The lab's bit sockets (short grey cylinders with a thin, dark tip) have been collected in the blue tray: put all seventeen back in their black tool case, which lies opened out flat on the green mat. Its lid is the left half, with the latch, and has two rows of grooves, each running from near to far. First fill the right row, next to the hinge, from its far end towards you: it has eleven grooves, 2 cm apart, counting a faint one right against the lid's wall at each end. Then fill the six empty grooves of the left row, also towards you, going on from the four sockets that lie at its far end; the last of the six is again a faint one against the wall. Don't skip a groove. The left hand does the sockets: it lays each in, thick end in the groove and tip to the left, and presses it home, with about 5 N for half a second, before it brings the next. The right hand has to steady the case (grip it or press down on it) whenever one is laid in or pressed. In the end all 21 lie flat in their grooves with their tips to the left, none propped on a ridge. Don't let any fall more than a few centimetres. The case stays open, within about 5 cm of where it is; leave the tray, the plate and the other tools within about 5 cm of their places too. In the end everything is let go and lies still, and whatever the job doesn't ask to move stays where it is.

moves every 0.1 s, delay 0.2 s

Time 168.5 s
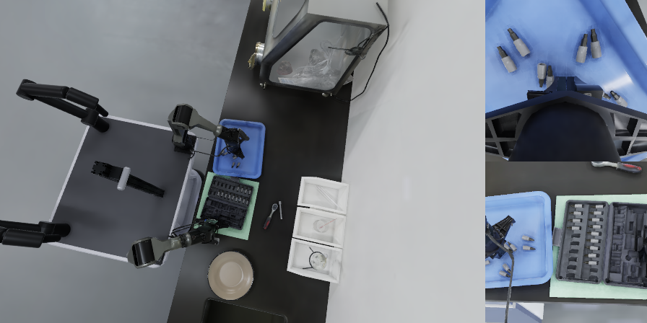C575 R470829262510594534599495484000 L492830355501600500434500575000

R496511499 L514479588503470488500
R497511499 L509491558503482494500
R497511499 L507494530503492496500
R496511499 L505496510503499497500
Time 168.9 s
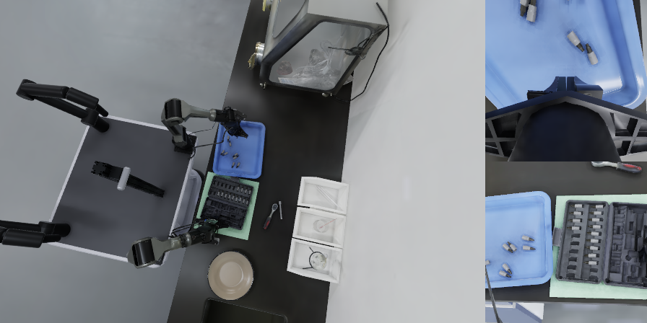C575 R470829262510594534599495484000 L496820378513599502414511550000

R496511499 L504497505502501498500
R497511499 L504497504502501498500
R497511499 L504497503502501498500
R496511499 L503497503502501498500
R496511499 L502498502
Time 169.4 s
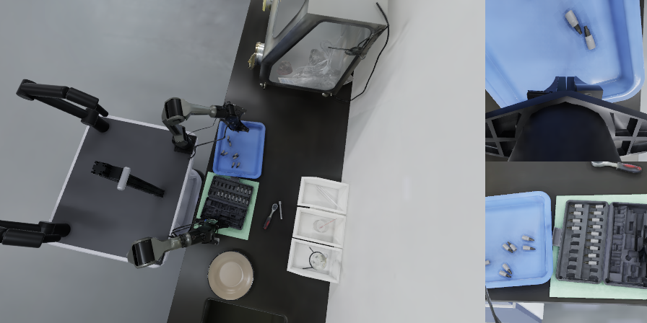C575 R470829262510594534599495484000 L497820382515599503412512546000

R497511499 L502498501
R496511499 L501498501
R496511499
R496511499
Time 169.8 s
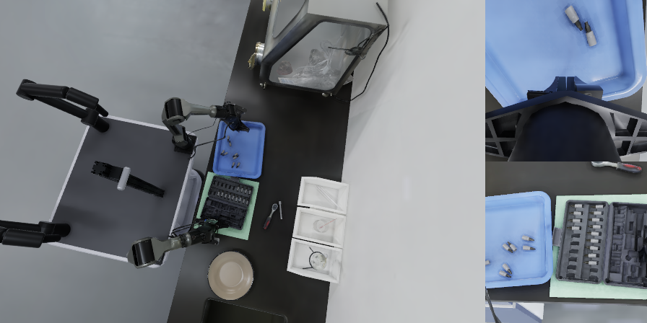C575 R470829262510594534599495484000 L498820383516599504413512547000

R497511499 L500497499501503499500
R497511499 L500496498501506499500
R497511499 L498496496503515499521
R497511499 L497497494505524500521
R496511499 L494499489507537501514
R497511499 L493501485509547502500
R497511499 L491502483510556502500
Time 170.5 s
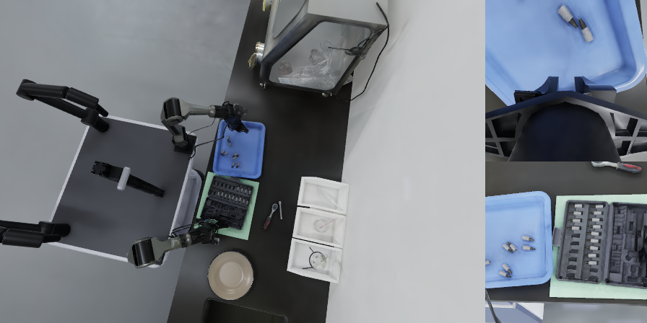C575 R470829262510594534599495484000 L497818382517598505425510566021

R496511499 L492501482511560502500
R496511499 L492503482511561502500
R497511499 L492505481511562503500
R497511499 L491508480510562504500
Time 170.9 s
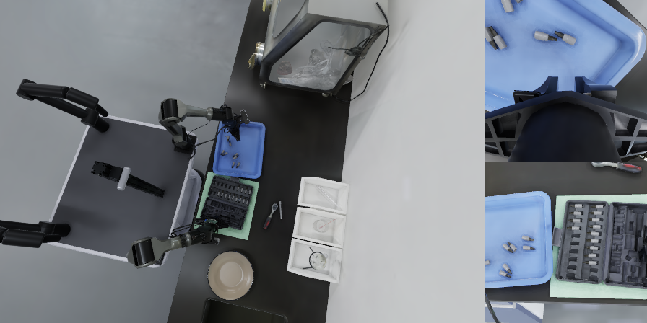C575 R470829262510594534599495484000 L495818377518598504480500598021

R496511499 L491510480510562505500
R497511499 L491512480509562505500
R496511499 L491513481509562505500
R497511499 L491514482508560505500
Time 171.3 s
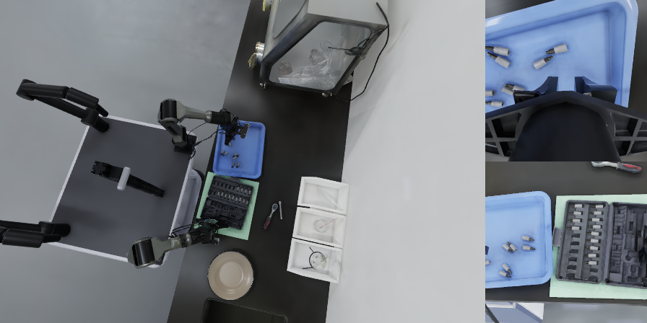C575 R470829262510594534599495484000 L493820372516599502548490587021

R497511499 L491515482507558506500
R496511499 L491515484505549506500
R497511499 L491515486504541506500
R496511499 L492513490502527505500
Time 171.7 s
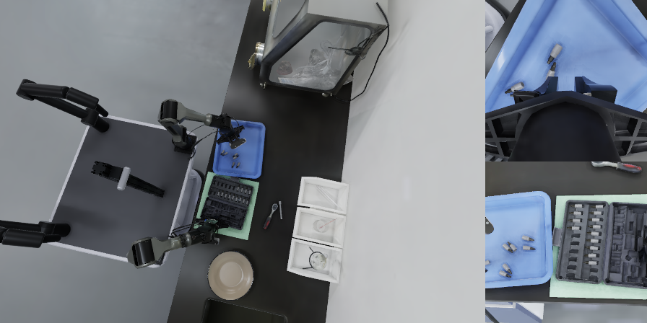C575 R470829262510594534599495484000 L491823368514599501588487545021

R496511499 L493512492501517505500
R497511499 L494509494500509504500
R497511499 L494508495499504504500
R496511499 L494507496499502503500
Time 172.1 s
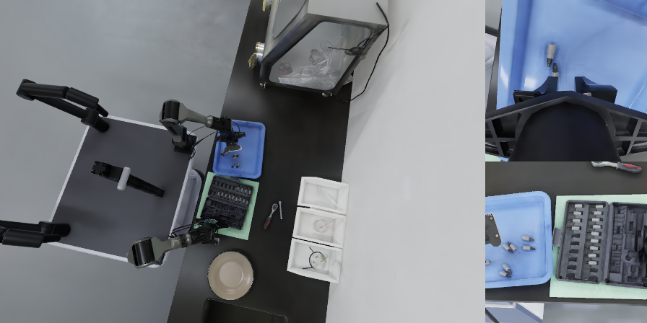C575 R470829262510594534599495484000 L491824366511599501598489515021

R496511499 L494507496499501503500
R497511499 L494507496499500503500
R497511499 L494507496499500503500
R496511499 L495506496499500503500
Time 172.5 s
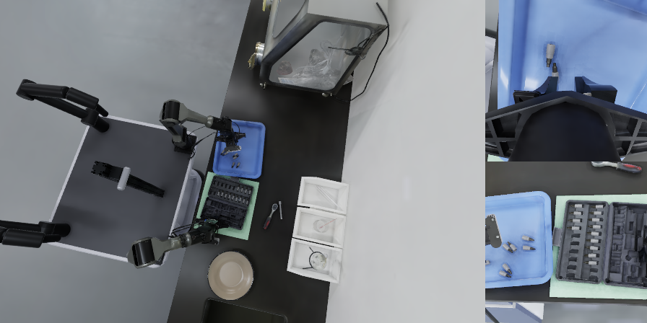C575 R470829262510594534599495484000 L491825366511599501599489513021

R497511499 L496504497
R497511499 L498502498
R497511499 L498501498
R496511499 L499500499
